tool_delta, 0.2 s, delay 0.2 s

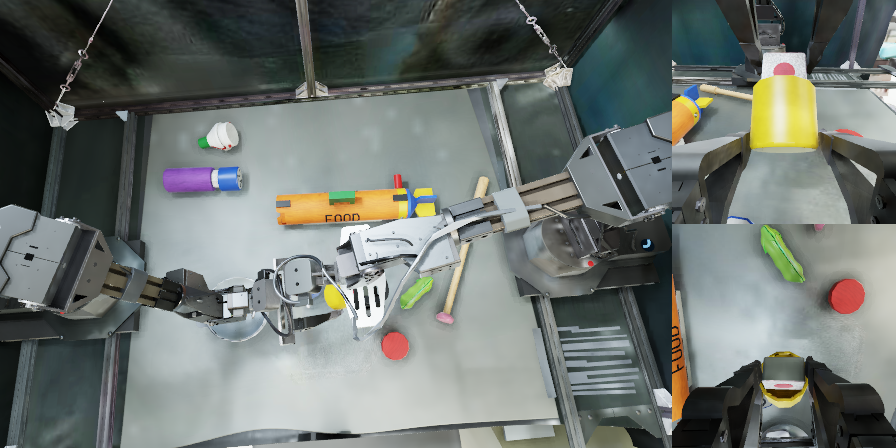R 40 688 117, 2 100 -1, 9 -1 -100, 37. L -10 740 111, 99 9 11, 11 -1 -99, 52. Camera 835, -1 95 32, 100 1 0

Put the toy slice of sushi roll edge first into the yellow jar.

R497500509501498500484 L500500500500500500484
